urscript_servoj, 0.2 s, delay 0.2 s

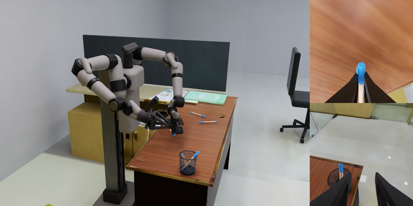R joints -109 101 -121 -99 85 -12 -22, 402 -435 299, 93 19 -32, 20 -98 0, 35. L joints -95 -8 -118 -80 127 51 14, 325 2 45, -13 22 -97, -84 -54 -1, 7. Torso joints 560. Base. Camera 741 -1628 857, -30 89 -34, 95 31 0
servoj([-1.9076, 1.7548, -2.1201, -1.7330, 1.4878, -0.2151, -0.3794]) # right
rq_move(156) # right
servoj([-1.6513, -0.1345, -2.0612, -1.4013, 2.2215, 0.8889, 0.2382]) # left
rq_move(235) # left
set_torso([0.560])
set_base([0.000, 0.000, 0.0000])

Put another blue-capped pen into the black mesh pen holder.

servoj([-1.8905, 1.7628, -2.1038, -1.7344, 1.4878, -0.2151, -0.3794]) # right
servoj([-1.7083, -0.0883, -1.9937, -1.4354, 2.2328, 0.9750, 0.2361]) # left
rq_move(255) # left
